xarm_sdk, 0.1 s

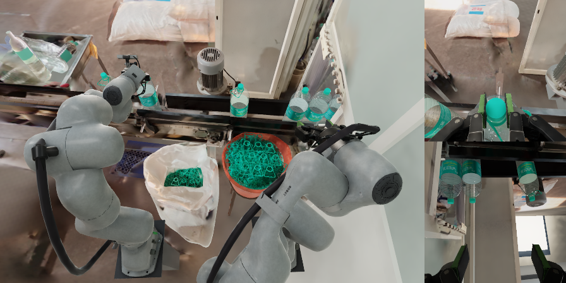R 247 -356 537, 83 4 -55, -2 100 3, 87. L 693 304 350, 86 -5 -52, -4 -100 2, 28. Camera -183 -24 1182, 50 -1 -86, -3 -100 -1
right.set_servo_cartesian([246.8, -355.5, 536.6, 176.6, 56.2, 178.5])
right.set_gripper_position(848)
left.set_servo_cartesian([692.8, 303.6, 350.4, 177.7, -59.0, -0.3])
left.set_gripper_position(270)

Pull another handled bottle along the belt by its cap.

left.set_servo_cartesian([703.7, 310.9, 340.9, 178.7, -59.8, -1.1])
left.set_gripper_position(0)
